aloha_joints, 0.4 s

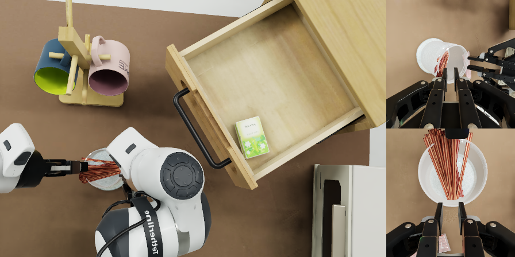R joints 1 15 25 -116 16 137 -77, 541 -63 106, -1 34 -94, 100 4 0, 23. L joints -11 11 -18 -119 -47 137 6, 542 31 135, 5 -62 -78, 4 -78 62, 14. Camera 553 -140 1010, 10 -8 -99, 5 -99 9
[-0.186, 0.196, -0.320, -2.069, -0.823, 2.398, 0.111, 0.16, 0.010, 0.269, 0.443, -2.016, 0.279, 2.392, -1.339, 0.26]

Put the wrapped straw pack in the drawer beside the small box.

[-0.126, 0.060, -0.268, -2.084, -0.781, 2.227, 0.090, 0.17, 0.036, 0.165, 0.403, -2.133, 0.247, 2.423, -1.059, 0.26]
